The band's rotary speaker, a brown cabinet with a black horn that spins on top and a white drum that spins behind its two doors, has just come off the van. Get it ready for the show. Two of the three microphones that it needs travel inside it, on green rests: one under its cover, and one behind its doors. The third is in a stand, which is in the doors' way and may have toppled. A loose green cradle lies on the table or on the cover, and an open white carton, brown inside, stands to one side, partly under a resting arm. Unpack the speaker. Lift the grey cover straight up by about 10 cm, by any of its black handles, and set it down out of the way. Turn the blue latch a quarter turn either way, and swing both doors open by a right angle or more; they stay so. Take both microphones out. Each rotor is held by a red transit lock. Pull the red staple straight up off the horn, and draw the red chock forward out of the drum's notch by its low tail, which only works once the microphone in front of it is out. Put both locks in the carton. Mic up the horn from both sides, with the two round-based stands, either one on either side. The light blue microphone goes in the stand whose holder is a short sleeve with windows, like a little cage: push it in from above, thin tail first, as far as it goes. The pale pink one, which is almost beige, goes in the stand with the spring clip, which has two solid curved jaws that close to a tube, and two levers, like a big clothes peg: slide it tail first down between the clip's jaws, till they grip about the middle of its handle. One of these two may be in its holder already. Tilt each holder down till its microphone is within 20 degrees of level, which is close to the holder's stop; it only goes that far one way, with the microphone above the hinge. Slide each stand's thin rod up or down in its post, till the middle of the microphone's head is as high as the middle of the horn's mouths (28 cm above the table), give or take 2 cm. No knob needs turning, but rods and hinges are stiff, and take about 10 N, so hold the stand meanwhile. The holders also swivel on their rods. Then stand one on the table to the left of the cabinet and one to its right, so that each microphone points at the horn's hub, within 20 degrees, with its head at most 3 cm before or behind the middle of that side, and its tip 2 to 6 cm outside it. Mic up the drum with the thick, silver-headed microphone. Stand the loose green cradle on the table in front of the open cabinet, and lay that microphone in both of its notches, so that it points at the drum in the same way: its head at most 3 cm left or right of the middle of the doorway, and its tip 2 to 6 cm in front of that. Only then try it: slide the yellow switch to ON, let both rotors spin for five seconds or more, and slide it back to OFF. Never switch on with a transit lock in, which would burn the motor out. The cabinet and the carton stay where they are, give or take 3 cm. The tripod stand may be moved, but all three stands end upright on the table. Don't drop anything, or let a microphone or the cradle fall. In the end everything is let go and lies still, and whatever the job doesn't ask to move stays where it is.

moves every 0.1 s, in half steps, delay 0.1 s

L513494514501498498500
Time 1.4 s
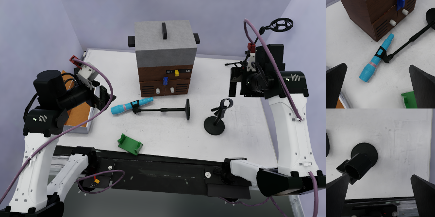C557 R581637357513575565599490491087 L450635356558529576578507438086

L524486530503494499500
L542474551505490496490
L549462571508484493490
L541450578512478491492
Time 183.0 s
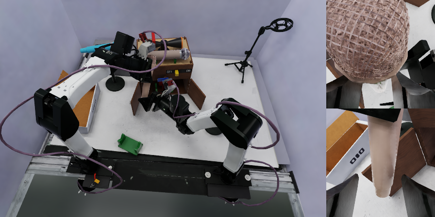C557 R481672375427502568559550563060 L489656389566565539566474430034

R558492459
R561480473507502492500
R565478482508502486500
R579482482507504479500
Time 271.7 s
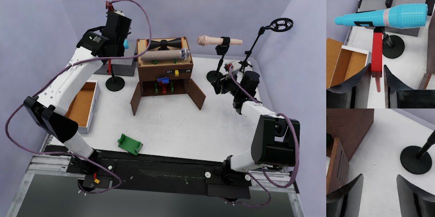C557 R569669400457525587588491546046 L447626401469546583594526521014

L434558449467498506490
L434562447464500507490
L421574441458498509490
L432560446465500510490
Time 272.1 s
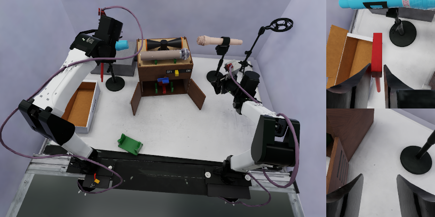C557 R569669400457525587588491546046 L437634396465556575593530520014

L434560447462500506490
L435560445460500502490
L424566443456498501490
L417572439453496499490
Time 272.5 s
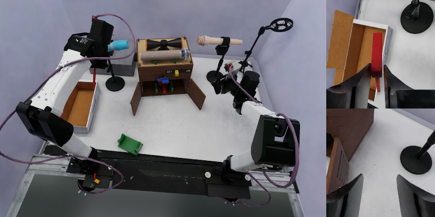C557 R569669400457525587588491546046 L429640393463564567592534519014

L421576437448496494490
L437568441453498494490
L437572444449498489490
L438580447443498486490
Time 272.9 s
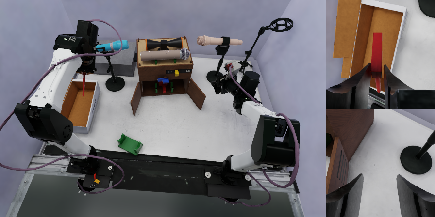C557 R569669400457525587588491546046 L415647388461575553592534519014

L450572454450500488490
L447566452450496483490
L450556451450496479490
L460538457460498482490
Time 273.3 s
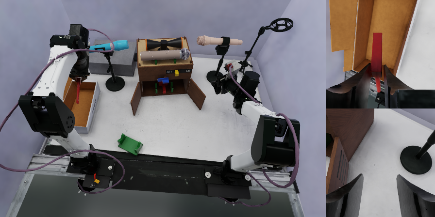C557 R569669400457525587588491546046 L407657385463586535593533516014

L455550454460496482490
L461558451456498480490
L466554454461498480490
L467570456464496482490
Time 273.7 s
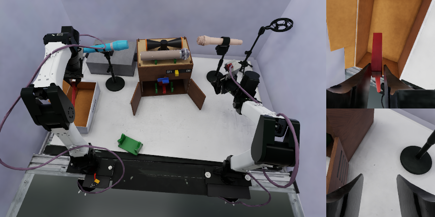C557 R569669400457525587588490546046 L399664383468593520594529516014

L480578459469498485490
L492564461477502487490
L496580466481502489490
L497586473484502491490
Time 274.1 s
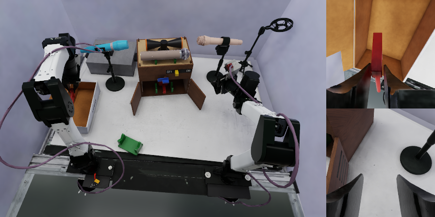C557 R569669400457525587588490546046 L395673380472596509595526516014

L499572474488502493490
L498568478491502492490
L499560481492500493490
L498560478492500493490
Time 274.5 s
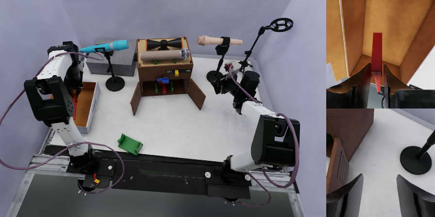C557 R569669400457525587588490546046 L395681380473596507595526515014

L499558474490500494490
L499552474490500494490
L500546472490500494490
L500536472490500494490
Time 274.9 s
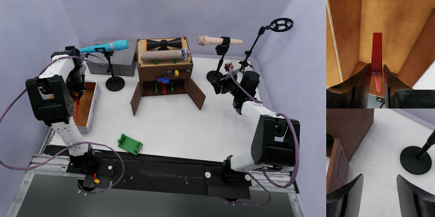C557 R569669400457525587588490546046 L395688381473596509595526515014

L501534470488500493490
L502534469488500493490
L501538466486500492490
L503540463486500492490
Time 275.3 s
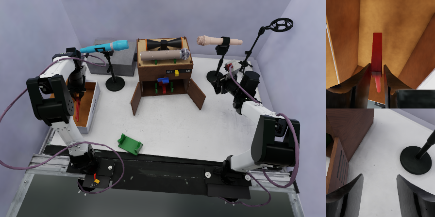C557 R569669400457525587588490546046 L395691382473596510595526516014

L502536464486500492490
L502530464488500493490
L502524464488500493490
L502520464485500494490
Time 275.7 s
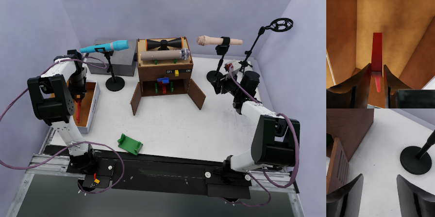C557 R569669400457525587588490546046 L395693382473596510595525516014

L503518463485500494490
L503518463485500494490
L503516463485500494490
L503516463485500494490
L503516463485500494490
L503516463485500494490
L503516463485500494490
L502516464485500494490
L502512469488500493490
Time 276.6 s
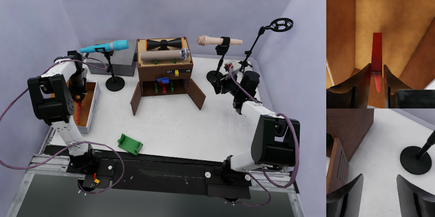C557 R569669400457525587588490546046 L395694381473596509596525516014

L503506479491502495490
L503504486495502497490
L502502488
L502502488
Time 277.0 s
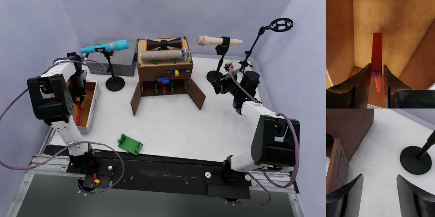C557 R569669400457525587588490546046 L395695379475597506596524515014

L503500490
L503500490
L503500490
L503500490
L503500490
L503500490
L502500492
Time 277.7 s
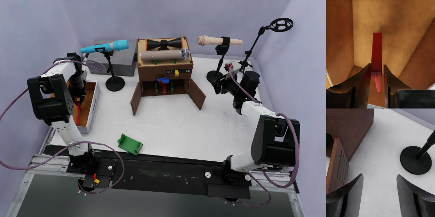C557 R569669400457525587588490546046 L395695378475597505596524514014

L501500494
hold
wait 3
L500498500500500500514
L500498500500500500506
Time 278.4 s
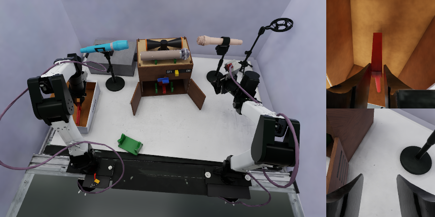C557 R569669400457525587588490546046 L395696377476597504596524514014

L500496500502500501505
hold
hold
L499496502
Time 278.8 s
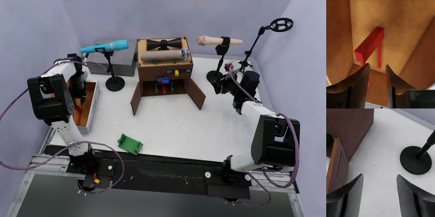C557 R569669400457525587588490546046 L395696377476597503596524514020

L499496502
L499496502502500501518
L498496503502500501519
L498494503502500501514
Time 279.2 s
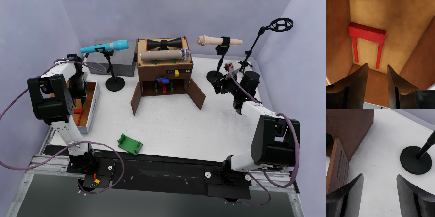C557 R569669400457525587588490546046 L395696377476597503596524514030

L498494503
L498494503
L498494503
L498494503
L498494503
L498494503
L500474504
L501454503
L502424505
L503402506
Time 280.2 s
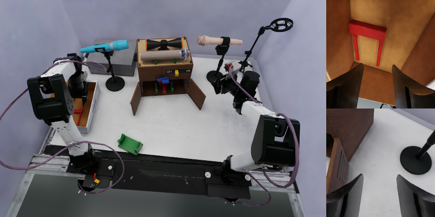C557 R569669400457525587588490546046 L395695376476597502596523513038

L505390503
L507388495
L526390487503504502500
L539392483505508503500
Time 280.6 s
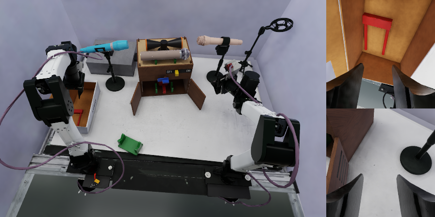C557 R569669400457525587588490546046 L395679379475597505596524514038

L566416480510518506500
L585436484517526510500
L579460487517522510500
L578480489519522511500
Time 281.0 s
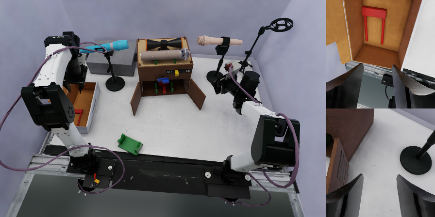C557 R569669400457525587588490546046 L404666377475596514597525505038

L574490498523520513500
L566498505523516513500
L576496515528516511500
L578494521535514508500
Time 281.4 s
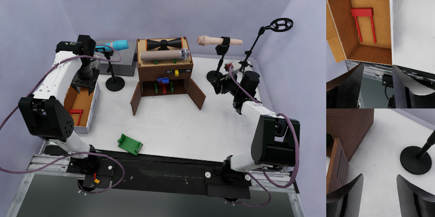C557 R569669400457525587588490546046 L416664373473593524595529492038

L580498522535512508500
L587502524536510505500
L586504530538506501500
L590510532540504498500
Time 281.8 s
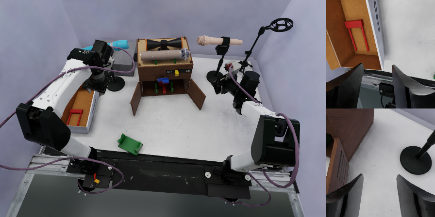C557 R569669400457525587588490546046 L429664373474589538593534485038

L567508531534500496500
L570508535535498495500
L573508537539496492500
L588514536542498491500
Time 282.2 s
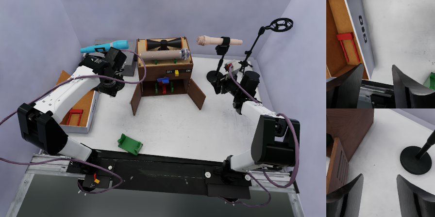C557 R569669400457525587588490546046 L440666375477584549592535483038

L576510532535500490500
L575508533536498488500
L578506537540496486500
L592512536542498487500
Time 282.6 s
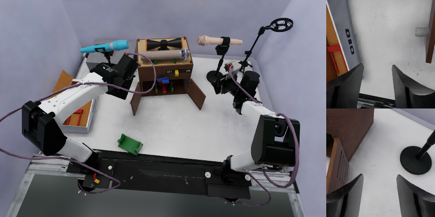C557 R569669400457525587588490546046 L450669376481578559592535483038

L579510531535498487500
L579510535535496487500
L581516536535496487500
L596524533537498487500
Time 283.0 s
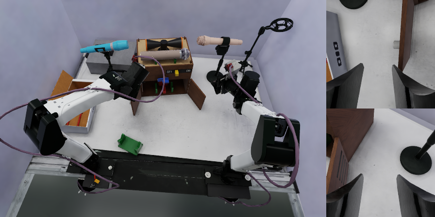C557 R569669400457525587588490546046 L461670378486570570593533485038

L581520527532500488500
L581520532534498485500
L580520538537496484500
L594528537540496481500
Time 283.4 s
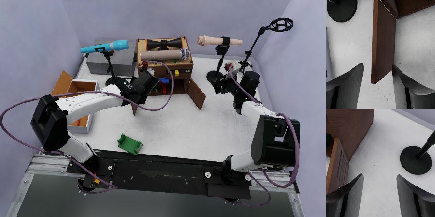C557 R569669400457525587588490546046 L472674380491563577593533485038

L580526529532496484500
L576526532534494480500
L576526536536494477500
L584536538540494474500
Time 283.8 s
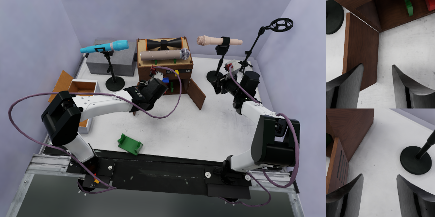C557 R569669400457525587588490546046 L482679384494554584594531486038

L569532528531496478500
L567532531532494476500
L567530536534492473500
L575542538537492471500
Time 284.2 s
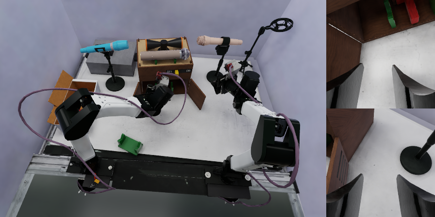C557 R569669400457525587588490546046 L491686387498545589596526490038

L559538526529494477500
L552534522527496476500
L546520524526494474500
L546522524526494474500
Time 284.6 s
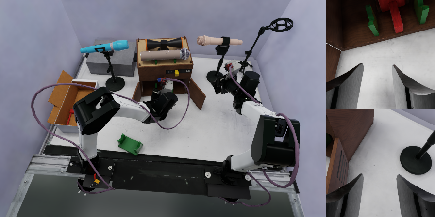C557 R569669400457525587588490546046 L497695391499538593597521493038

L540530518523494479500
L536522513520496481500
L533510511520496481500
L529502510517496482500
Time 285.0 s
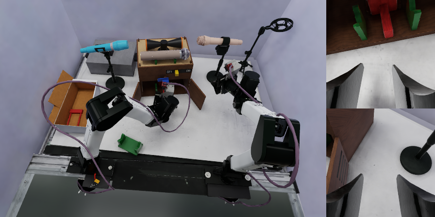C557 R569669400457525587588490546046 L502701394500530595599514496038

L528500507516496484500
L528502507515498486500
L529502505514498487500
L530502508514498487500
